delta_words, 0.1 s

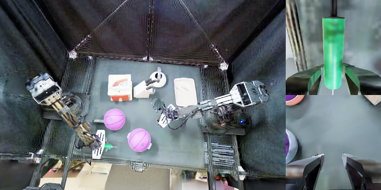R 118 959 245, -45 89 11, 55 18 81, 33. L -204 992 79, 12 99 -3, 7 3 100, 25. Camera 1042, 2 92 39, 100 -2 0

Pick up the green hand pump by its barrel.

R left 4 up 2 close 1 L right 4 up 22 near 5 tipnear 3 ccw 9 tipright 6 close 25
